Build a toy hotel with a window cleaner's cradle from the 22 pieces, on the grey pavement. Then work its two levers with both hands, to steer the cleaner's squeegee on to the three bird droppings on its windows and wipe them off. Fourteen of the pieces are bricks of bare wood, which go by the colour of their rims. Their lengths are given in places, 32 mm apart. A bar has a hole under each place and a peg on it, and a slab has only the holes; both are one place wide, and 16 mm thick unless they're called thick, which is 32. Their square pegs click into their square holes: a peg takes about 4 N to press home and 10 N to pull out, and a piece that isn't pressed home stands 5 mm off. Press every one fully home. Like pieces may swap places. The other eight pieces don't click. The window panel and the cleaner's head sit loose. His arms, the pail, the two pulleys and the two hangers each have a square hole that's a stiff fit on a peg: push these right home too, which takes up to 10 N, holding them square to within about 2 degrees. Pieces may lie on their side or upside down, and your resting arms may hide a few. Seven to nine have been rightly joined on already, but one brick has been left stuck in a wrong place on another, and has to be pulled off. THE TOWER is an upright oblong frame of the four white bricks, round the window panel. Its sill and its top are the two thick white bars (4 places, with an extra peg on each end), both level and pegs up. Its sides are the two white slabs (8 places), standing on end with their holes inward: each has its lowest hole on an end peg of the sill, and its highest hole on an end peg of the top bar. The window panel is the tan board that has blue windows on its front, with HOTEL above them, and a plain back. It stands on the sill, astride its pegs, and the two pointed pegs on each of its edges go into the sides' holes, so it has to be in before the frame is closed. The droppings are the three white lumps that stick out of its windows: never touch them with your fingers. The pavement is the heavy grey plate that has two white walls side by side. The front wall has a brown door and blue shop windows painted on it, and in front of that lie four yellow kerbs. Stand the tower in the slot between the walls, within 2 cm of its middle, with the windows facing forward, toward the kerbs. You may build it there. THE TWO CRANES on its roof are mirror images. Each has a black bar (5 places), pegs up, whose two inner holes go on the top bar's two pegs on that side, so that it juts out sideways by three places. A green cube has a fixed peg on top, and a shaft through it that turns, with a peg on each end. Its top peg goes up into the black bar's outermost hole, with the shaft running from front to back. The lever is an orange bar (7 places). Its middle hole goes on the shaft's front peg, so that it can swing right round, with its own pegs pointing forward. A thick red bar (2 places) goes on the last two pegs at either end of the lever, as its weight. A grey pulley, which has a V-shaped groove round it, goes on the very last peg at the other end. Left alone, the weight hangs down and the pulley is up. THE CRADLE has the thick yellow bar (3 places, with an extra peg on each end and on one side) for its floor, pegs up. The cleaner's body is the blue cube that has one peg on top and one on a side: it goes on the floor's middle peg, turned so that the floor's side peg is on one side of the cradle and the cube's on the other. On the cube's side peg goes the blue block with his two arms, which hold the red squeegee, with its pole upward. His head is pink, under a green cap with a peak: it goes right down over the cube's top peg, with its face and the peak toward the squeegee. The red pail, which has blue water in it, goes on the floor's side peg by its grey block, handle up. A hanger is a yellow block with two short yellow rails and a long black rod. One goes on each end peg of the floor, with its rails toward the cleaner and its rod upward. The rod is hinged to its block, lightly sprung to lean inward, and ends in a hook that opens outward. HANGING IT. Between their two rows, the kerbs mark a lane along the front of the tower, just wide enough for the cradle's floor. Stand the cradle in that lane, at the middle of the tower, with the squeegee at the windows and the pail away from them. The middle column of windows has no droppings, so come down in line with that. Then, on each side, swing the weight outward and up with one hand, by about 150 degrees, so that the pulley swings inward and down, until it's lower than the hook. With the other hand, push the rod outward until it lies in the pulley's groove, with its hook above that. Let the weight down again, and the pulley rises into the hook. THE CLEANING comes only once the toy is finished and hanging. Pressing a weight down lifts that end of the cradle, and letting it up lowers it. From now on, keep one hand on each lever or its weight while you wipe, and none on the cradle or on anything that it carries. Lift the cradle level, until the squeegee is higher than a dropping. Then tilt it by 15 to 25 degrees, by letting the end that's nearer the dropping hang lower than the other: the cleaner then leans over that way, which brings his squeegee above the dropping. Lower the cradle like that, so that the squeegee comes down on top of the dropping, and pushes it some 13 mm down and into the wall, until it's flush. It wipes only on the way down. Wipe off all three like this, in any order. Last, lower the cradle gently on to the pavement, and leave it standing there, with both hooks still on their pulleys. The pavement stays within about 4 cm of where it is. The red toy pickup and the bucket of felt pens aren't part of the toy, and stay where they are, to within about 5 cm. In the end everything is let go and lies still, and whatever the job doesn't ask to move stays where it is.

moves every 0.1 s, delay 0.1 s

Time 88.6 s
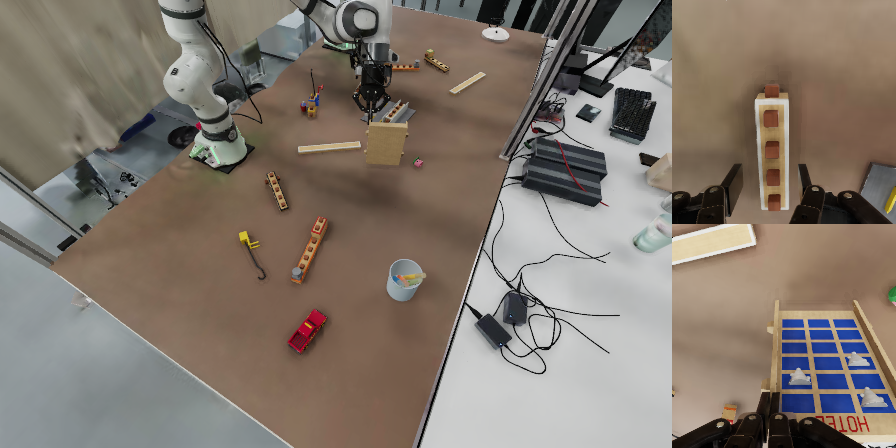C555 R527665468497587451600500494005e424551482 L527698598493599485592500462050e520549684

R512499513491497498494
R512499513492497498494
R512499514492497498494 L500502499
R512500512493498497494 L500502499
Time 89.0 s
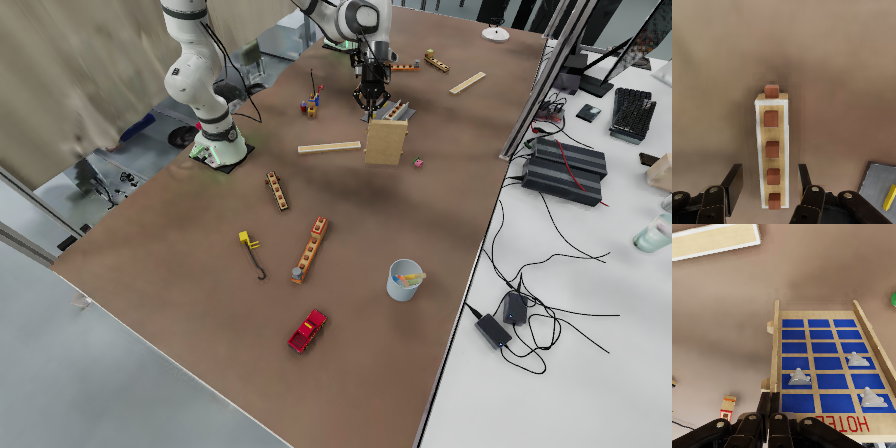C555 R527665471497584446600502497005e426552483 L527697598494599484592500462050e519548685

R512500509494499496494 L500502499
R512500506496499496494 L500502499
R512499504496500495494 L500502499
R512499503496500495494 L500502499
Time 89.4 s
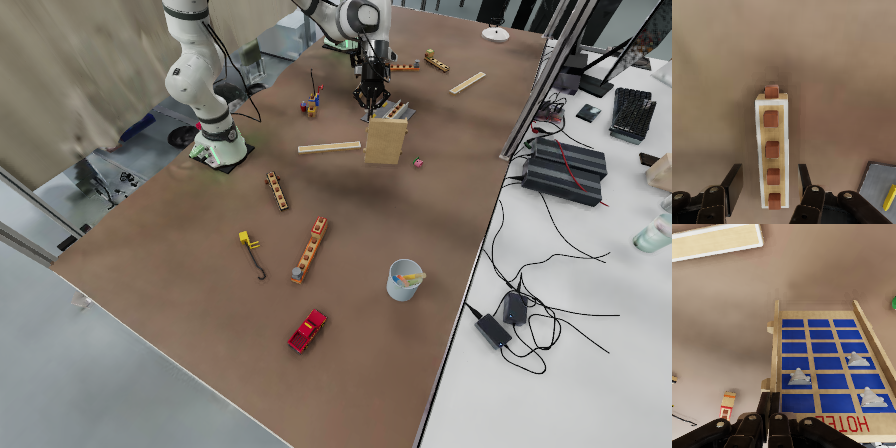C555 R527665472496582444600503498005e427553484 L527697598494599484592500462050e519548685

R512499504497500495494 L500502499
R509500505498500496494 L500502499
R506501504 L500502499
R504501502 L500501498
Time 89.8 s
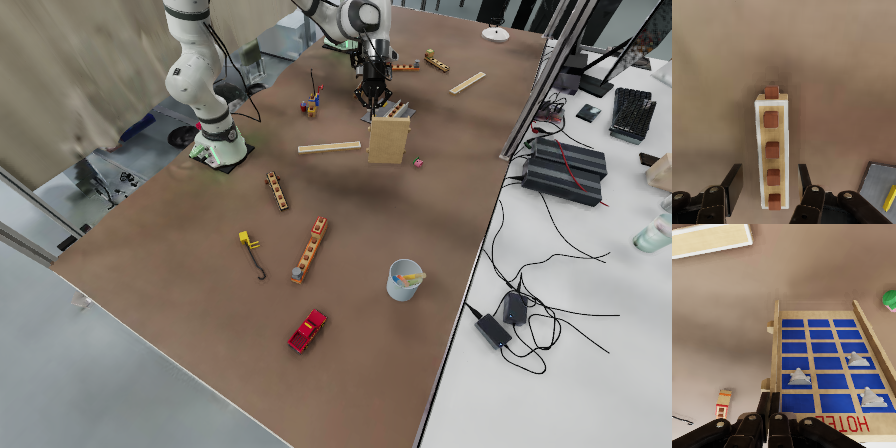C555 R529665473499581442600500498005e428553484 L527697598493599484592500462050e519548685

L500501498
L500500498
L500500497
L500500497
